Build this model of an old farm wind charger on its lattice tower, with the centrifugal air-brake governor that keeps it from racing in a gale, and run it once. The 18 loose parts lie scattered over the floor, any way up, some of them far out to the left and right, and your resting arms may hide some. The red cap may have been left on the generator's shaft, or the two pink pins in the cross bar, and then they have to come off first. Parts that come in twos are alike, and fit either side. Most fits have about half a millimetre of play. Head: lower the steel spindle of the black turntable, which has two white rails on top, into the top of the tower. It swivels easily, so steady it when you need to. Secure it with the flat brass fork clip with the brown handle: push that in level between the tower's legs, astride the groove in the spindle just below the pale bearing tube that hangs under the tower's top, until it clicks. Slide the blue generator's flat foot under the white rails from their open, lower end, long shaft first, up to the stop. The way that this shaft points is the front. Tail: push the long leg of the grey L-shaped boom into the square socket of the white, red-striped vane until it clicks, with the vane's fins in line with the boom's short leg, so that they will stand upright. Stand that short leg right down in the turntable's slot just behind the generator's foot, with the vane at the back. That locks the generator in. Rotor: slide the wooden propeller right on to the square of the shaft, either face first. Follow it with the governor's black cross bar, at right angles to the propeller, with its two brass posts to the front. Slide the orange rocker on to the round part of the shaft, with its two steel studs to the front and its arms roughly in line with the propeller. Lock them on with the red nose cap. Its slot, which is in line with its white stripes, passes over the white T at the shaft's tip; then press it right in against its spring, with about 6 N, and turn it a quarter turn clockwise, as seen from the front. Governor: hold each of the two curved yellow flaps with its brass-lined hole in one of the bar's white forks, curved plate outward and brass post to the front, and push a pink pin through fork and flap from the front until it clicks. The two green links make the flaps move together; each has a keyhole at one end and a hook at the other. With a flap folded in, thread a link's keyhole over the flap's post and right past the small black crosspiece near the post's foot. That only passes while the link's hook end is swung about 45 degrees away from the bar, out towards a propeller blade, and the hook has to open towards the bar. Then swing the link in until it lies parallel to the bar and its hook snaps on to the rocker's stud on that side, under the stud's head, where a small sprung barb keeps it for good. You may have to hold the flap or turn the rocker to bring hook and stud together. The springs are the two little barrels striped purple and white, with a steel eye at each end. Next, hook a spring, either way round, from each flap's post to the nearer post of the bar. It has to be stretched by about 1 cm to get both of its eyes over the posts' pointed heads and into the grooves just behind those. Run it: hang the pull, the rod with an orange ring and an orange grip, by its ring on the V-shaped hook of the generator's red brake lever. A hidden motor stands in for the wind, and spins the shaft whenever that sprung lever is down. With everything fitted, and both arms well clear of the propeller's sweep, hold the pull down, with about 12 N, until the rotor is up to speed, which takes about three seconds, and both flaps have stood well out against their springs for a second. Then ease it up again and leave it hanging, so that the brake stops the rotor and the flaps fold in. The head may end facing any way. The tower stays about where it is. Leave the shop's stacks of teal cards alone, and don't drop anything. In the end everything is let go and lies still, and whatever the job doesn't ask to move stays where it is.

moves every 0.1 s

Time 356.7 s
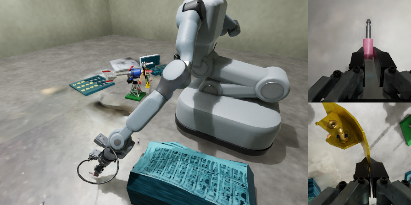C533 R546631613455589504427466441003e667547607 L429685371450586504533514593013e528565406

R485478487485501510498
R487480485484501510498
R485479486484501511498e505486502
R485479486483502510498e502482508
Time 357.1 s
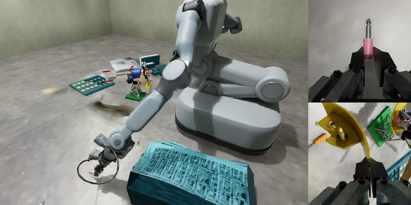C533 R538621605440578483435440454003e669541608 L429685371450586504533514593013e528565406

R486480487484501509498
R485480485484501510498
R484479485483502511498e498489509
R483478486483502511498e495484516
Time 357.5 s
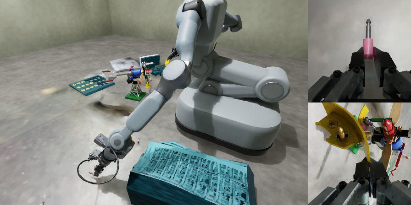C533 R531612599429562466445421471003e669538610 L429685371450586504533514593013e528565406

R485482486484500509498
R482482486483500509498
R478480487483501510498e485496520
R474481490483501511498e479494528
